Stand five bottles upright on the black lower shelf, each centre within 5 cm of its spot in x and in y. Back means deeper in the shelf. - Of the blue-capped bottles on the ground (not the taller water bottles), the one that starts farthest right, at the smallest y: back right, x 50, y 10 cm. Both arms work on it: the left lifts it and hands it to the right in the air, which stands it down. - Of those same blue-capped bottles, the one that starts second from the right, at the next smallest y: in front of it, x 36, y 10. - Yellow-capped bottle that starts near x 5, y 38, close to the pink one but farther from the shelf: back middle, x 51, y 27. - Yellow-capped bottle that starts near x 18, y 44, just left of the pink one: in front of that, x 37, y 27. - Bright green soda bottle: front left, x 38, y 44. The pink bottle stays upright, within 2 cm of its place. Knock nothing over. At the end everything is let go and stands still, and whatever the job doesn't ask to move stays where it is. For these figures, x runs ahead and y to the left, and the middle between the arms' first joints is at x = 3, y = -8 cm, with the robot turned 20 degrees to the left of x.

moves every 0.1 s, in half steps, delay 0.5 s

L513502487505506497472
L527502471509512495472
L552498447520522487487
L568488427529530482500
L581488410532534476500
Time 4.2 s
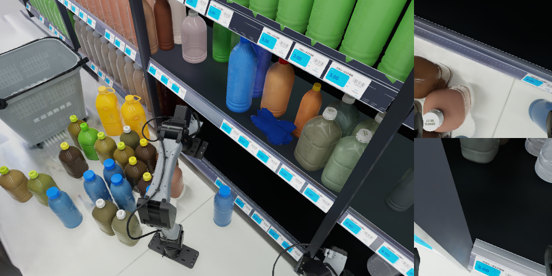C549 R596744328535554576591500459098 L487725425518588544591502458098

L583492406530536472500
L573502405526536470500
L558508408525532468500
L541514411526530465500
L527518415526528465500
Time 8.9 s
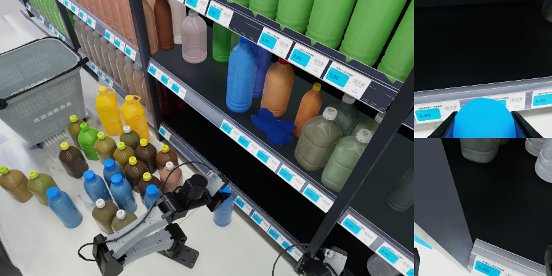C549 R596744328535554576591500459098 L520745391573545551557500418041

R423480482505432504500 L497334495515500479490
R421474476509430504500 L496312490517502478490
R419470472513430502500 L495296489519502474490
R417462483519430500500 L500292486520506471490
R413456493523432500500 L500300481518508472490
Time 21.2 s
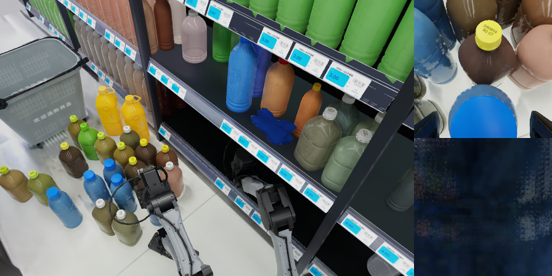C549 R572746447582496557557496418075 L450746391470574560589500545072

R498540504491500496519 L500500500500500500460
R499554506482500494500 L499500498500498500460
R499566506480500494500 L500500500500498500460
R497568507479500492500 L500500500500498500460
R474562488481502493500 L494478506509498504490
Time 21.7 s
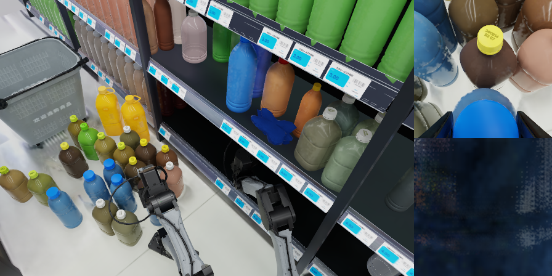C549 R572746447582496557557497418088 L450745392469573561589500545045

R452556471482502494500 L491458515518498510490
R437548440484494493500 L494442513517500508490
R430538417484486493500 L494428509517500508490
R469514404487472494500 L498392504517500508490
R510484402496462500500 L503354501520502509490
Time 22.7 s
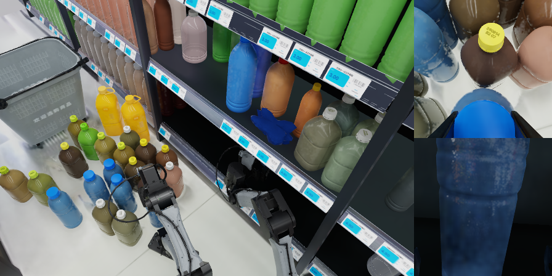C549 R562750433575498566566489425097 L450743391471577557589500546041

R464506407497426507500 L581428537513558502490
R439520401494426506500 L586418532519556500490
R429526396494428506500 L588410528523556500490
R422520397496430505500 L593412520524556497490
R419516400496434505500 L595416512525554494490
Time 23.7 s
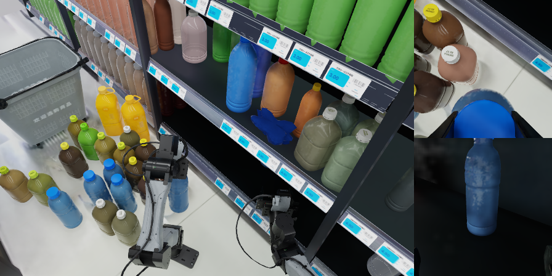C549 R564740389506501600600497494097 L477722401511581558598500481041

R399524473496470498500 L600426460518554484490
R446532493492490495500 L594424454519552481490
R478534502491500494500 L589424447518550480490
R500526507494506494500 L570428454515540479490
R503524508494506494500 L555430464514530477490
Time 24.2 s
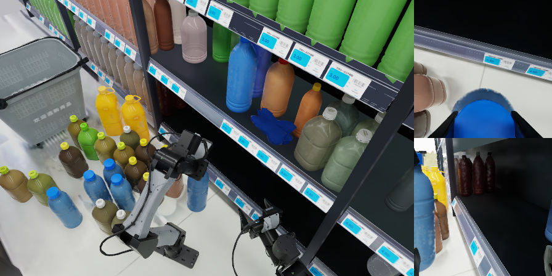C549 R538734369458492591591500542097 L498719398533581548582500443041

R500524507494506494500 L532432483514516477490
R500524507494506494500 L518432491514508477490
R501522506495504496500 L511432498516504476490
R502516503 L509432499514502477490
R501512502 L507434500514502477490
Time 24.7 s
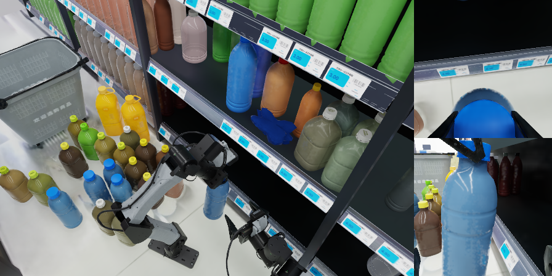C549 R528734367449492585586500552097 L516717387547582532556500417041

R501508502 L507434500514502477490
R500504500 L504444500512502478490
L502458499509500485490
L498474497505500490490
L495484496503500493490
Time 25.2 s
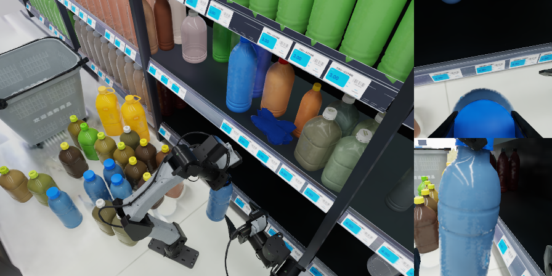C549 R528736367450495587587500550097 L518716386549582530553500415041

L496490498
L497494499
hold
hold
hold
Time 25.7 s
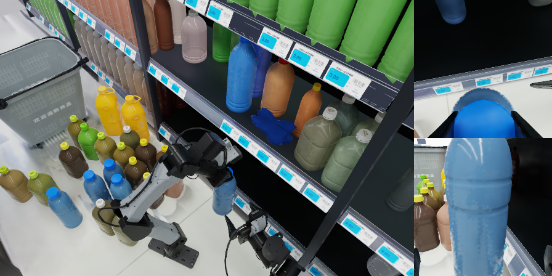C549 R528737367451495587587500550097 L520710386556576534552500415041

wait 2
R487500517
R477500535
R461506555
R456496565
R451480568500496504500
R449476569501496506500
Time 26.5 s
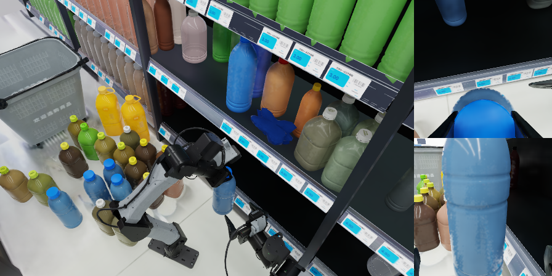C549 R528737368451495587587500550097 L519709386557575535552500415041

R454474559501496506500
R461474550503496505500
R477474531504496507500
R487476517503498505500
R493476507505498504500
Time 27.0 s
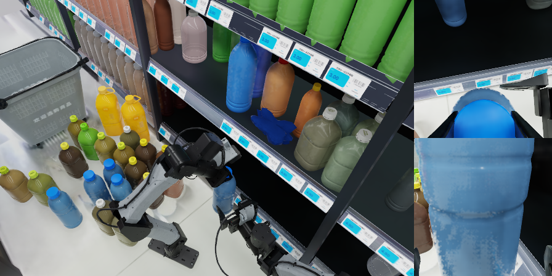C549 R521741380452499588588499548097 L519709386557574535552500415041

R493474507505498504500
R493476507505498504460
R493476507505498504460
R496482505504498502460
R495482503502498503460
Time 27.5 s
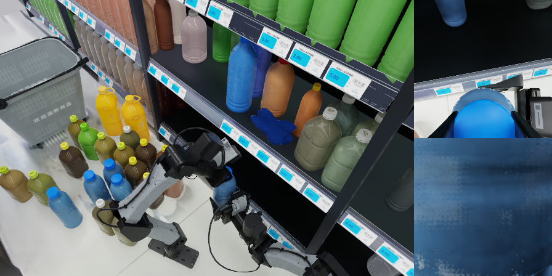C549 R516741387451499587587500549097 L519709386557574535552500415041

R497482502502498503460 L503502501
R496484500502498503460 L504504500
R496466500506498506490 L501514497494502506490
R497448499508498509490 L500524496493502511490
R497450499508498509490 L500524496492502510532
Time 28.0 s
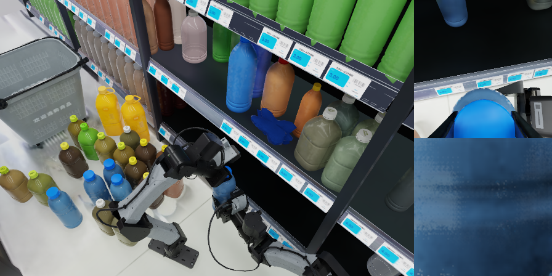C549 R515740387451499587587500549075 L519709386557574536552500415041

R498450497510500508490 L501524494492502510532
R501450497511500510490 L500524493492502510526
R503432498518502514490 L497540495489502516500
R505420497522502517490 L499546498488500519500
R505420497522502517490 L502548499487502520500
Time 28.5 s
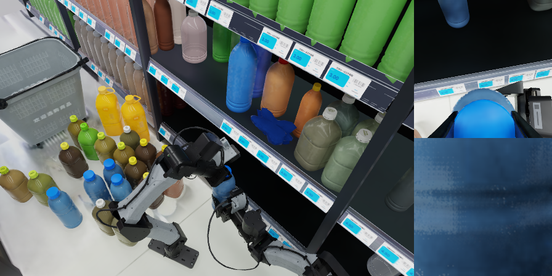C549 R515740388451500587587500549074 L519708386557574537553501415043

R505430497518502514490 L488518491491500515500
R505442497514502510490 L474480485498500504500
R505448497512502509490 L460466508504484495491
R503458498510502508490 L445476529506470491491
R503476501505502504490 L430506550507456493495
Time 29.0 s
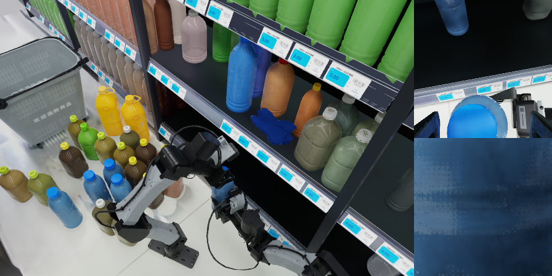C549 R514742388450503586587500550074 L518705386560571537552500415071

R503492501 L423524566509446495500
R506496501 L411542576512438500500
R506494501 L404552576509436504500
R518498514499508503490 L394560572507432507500
R531506528496512500490 L390566566506432510500
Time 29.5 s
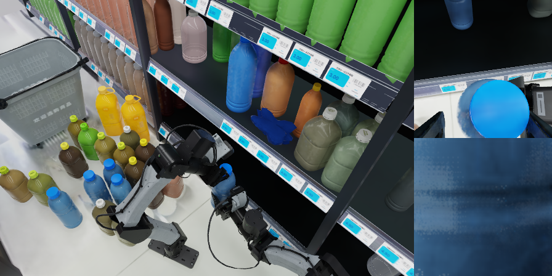C549 R514735388450496586586500550075 L513703386559571539558497418063

R558502556497522499490 L385568562507430512500
R577494579501530502490 L371574566507424515500
R580500592501534497490 L385568543507434507500
R572522597495532491490 L391566530508440505500
R567550597487532487490 L395572520505444504500
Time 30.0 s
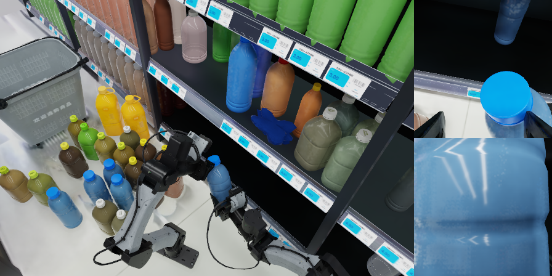C549 R514737388449498586586499551075 L500706397551559562580493441063

R568566594484534486490 L394578514503444505500
R569568592485534488490 L394584507503444505500
R570562591488536489490 L393588503503444505500
R556566576488530489490 L393592494500444504500
R545574561488522489490 L393592486500444504500
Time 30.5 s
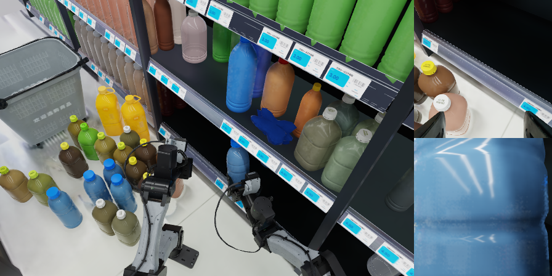C549 R531729403471490595595503530075 L478717407515553583599498483062

R528588541486512490490 L408582481499452503500
R514598531485504488490 L423572477499460503500
R503588520483498487490 L452550483497474502500
R497576511483496487490 L478534490496488500500
R494566506483496487490 L489522497496494500500
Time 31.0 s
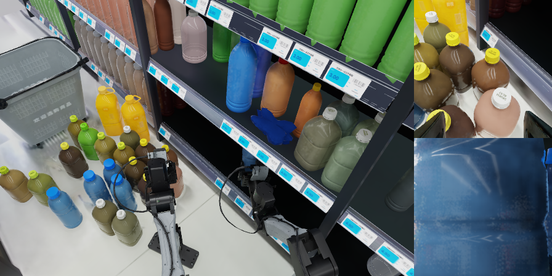C549 R546733420495491600600504505075 L456731409481546587598499522062

R494562506483496487490 L491520496496494500500
R493564504483494487490 L490522495494494499500
R493564504483494487490 L490522495494494499500
R495560503485496488490 L491516496496496500500
R496548500488496491490 L494510499
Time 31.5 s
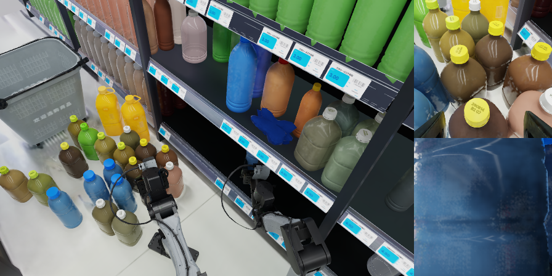C549 R550738424501491600600504500075 L446739407465544583592499540062

R495534496491496494490 L496504498
R499520494495498496490
R501510497
R502504499
hold
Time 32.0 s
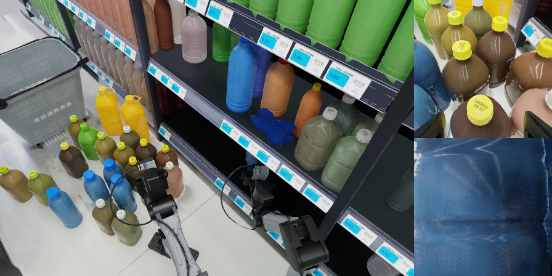C549 R550742425500494600600501500075 L445741407464545582591499541062

hold
R497500511
R494498525503498501490
R489492540
R487476551511498503490
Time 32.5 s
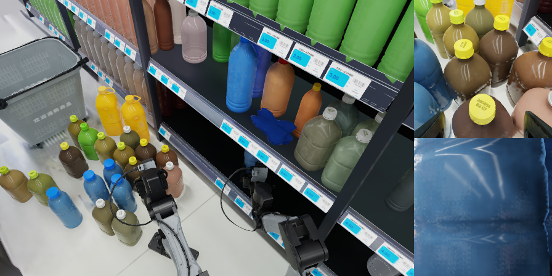C549 R549745424498497600600498502075 L445742406463545581591500542062

R485476544512498504490
R488484533511498503490
R492494521508498502490
R493502516506498501490
R494502513
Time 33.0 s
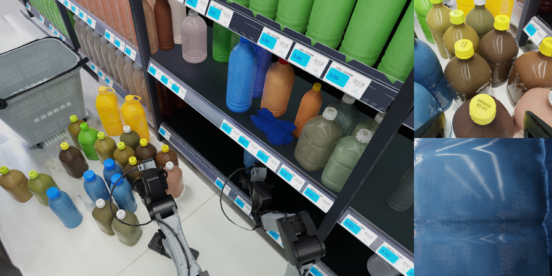C549 R549749427498500600600498502075 L445742406463545581591500542062

R496502512
R495502510
R495502510
R496502512
R495502510
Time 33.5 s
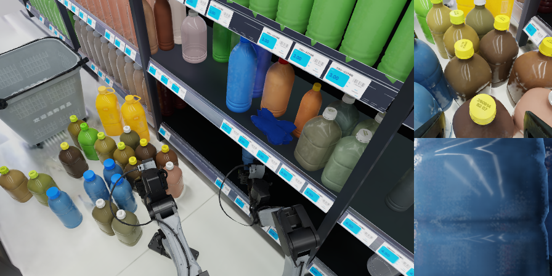C549 R548749431497494600600499503075 L445742406463545581591500542062

R496502509
R496502505
R498502504
hold
hold
hold
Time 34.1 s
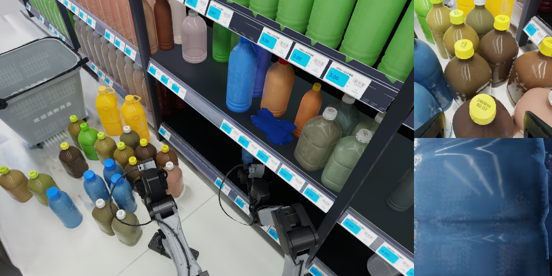C549 R547748432497494600600499503075 L445741406463545581591500542062

hold
R500514500496500500508
R499528498492500498500
R499540498486500497500
R501554497483500496500
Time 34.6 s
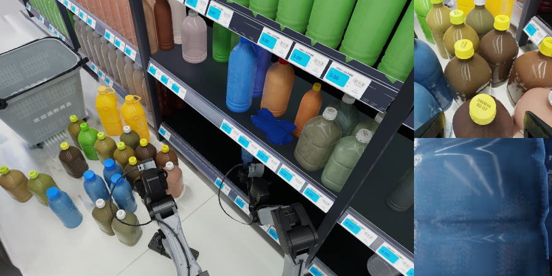C549 R547748432497494600600499503075 L445741406463545581591500542062

R501552497483500496500
R501552494485500495500
R501552494486500497500
R501552494486500497500
R502550487486500497500
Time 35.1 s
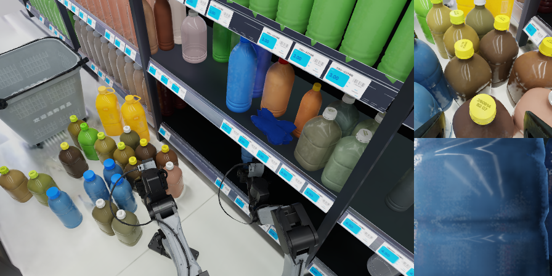C549 R547749433497494600600498503075 L445741406463545581591500542062

R503546482486500497500
R503548470486500497500
R503548458486500497500
R503548448486500497500
R507548444486502497500
R503546444488502496500
R502544447489502497500
R502538454489502497500
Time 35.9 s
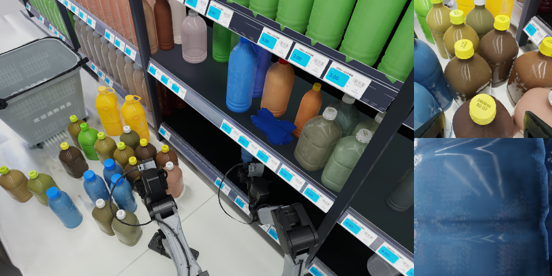C549 R547748432497494600600498503075 L445742406463545581591500542062

R501530460492502498500
R501520467494502499500
R499510472497502499500
R500510474
R500512474
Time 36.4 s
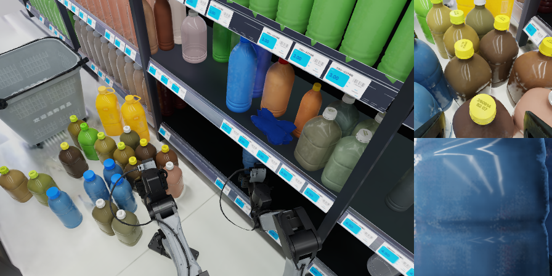C549 R548748426496493600600499504075 L445742406463545581591500542062

R500512474
R500512474
R501512476
R499512475
R501512483
R501510490
R501510494
R501510497
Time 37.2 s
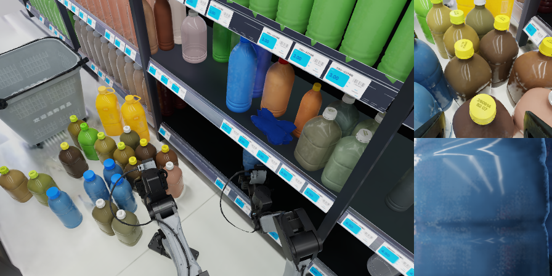C549 R548748425496492600600499504075 L445742406463545581591500542062

R502510499
R500510500
R500510500
R500510500
R500510500
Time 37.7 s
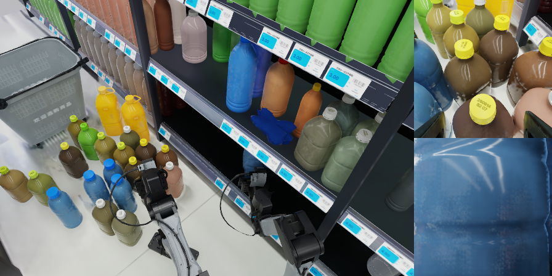C549 R548748422497492600600499503075 L445742406463545581591500542062

R500508500
R500508500
R500508500
R500508500
R500508500
R500506504500504500490
R501506509503508501490
R499504517507514500490
R499504524509518499490
R498500532511522498490
R498500539512522500490
R498498539513522499490
R500496538513524499490
R500496535512522497490
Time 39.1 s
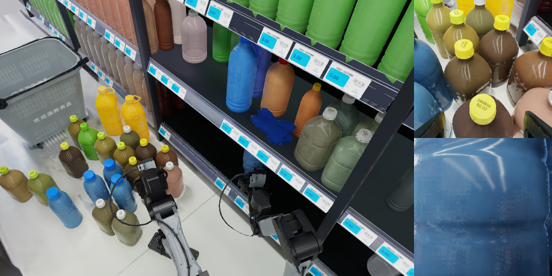C549 R548748422501490599600499499075 L445742406463545581591500542062

R502496534511522498490
R502500527508514497490
R503504520506508499490
R502504515
R502502518
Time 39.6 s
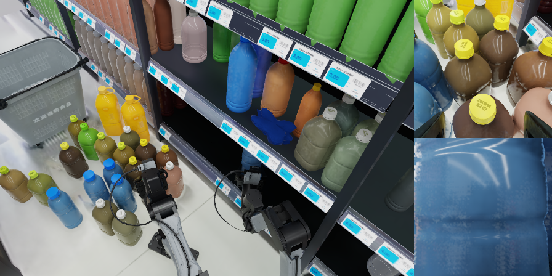C549 R547748426515482597599499485075 L445742406463545581591500542062

R502504518
R502502518
R501504513
R500504507
R500504504
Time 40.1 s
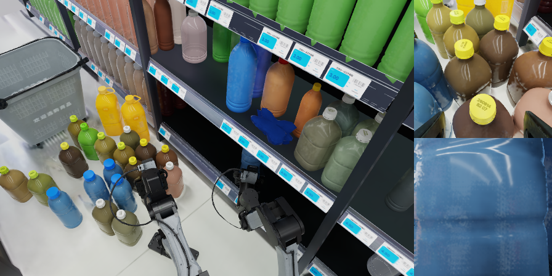C549 R547748428521478595598498478075 L445742406463545581591500542062

R499504503
R499504503
hold
hold
hold
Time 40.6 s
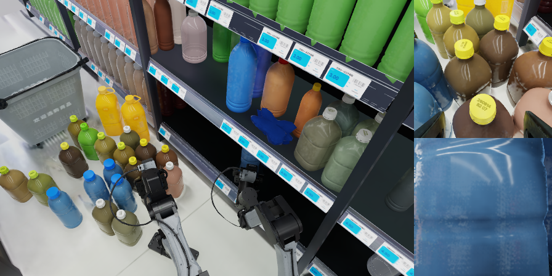C549 R547748429522477595597498477075 L445742406463545581591500542062

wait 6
R500522500492500498509
R501540502485502495500
R501538502487502494500
R501534502488502496500
R501534502488502496500
R500534500488502496500
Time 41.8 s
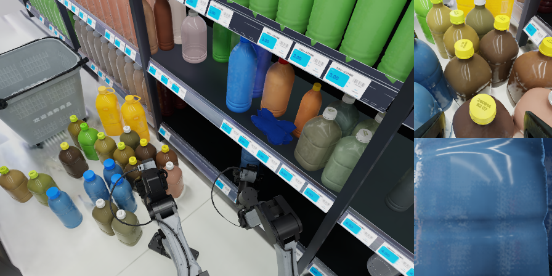C549 R547748430522477595597499477075 L445742406463545581591500542062

R500536496488502496500
R498536489488502496500
R498536482488502496500
R497538476486502497500
R498540471485502495500
R497536464488502496500
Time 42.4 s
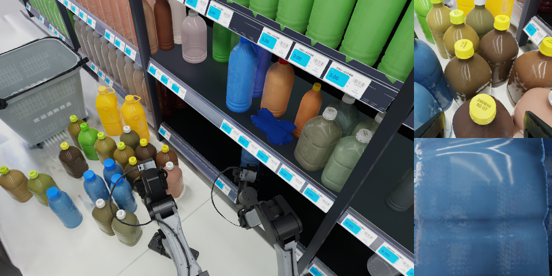C549 R547748430522477595597499477075 L445742406463545581591500542062

R493530462488502496500
R492526465491504496500
R495514470493504497509
R497508476494504499500
R497506480494504499500
R498506482494504499500
R498506482494504499500
R498506482496504498500
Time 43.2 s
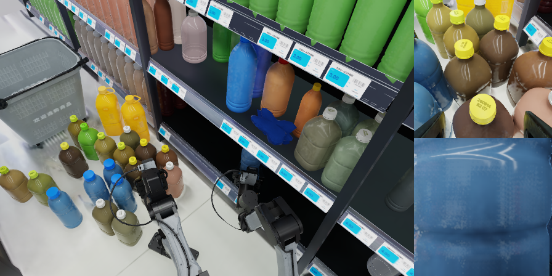C549 R546748427521477595598500479076 L445742406463545581591500542062

R498506482496504498500
R498506482496502498500
R499504487496502498500
R500502493
hold
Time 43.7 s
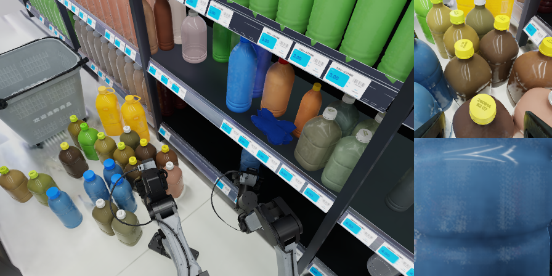C549 R546748426521477595598500478076 L445742406463545581591500542062

hold
hold
hold
hold
R500498500499500498522
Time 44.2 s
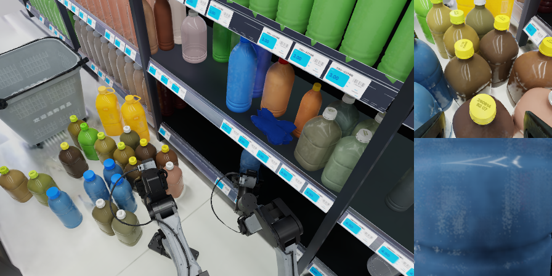C549 R546749424522478595597500478076 L445742406463545581591500542062

R501498502499500498522
R502488499506500501511
R500486500507500503500
R500486500
R501490502
R494486475499498503500
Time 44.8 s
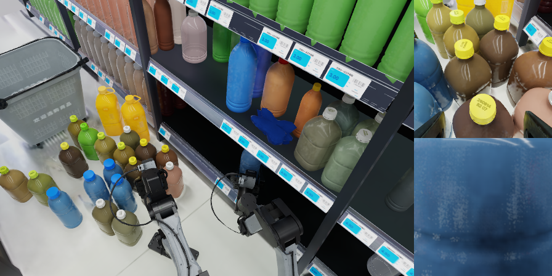C549 R546751424522481596597497477092 L445742406463545581591500542062

R488480451495496503500
R484468413489492505500
R483462393488490507500
R505460386492482510500 L492524514
R524464391494476509500 L485550528500498500500
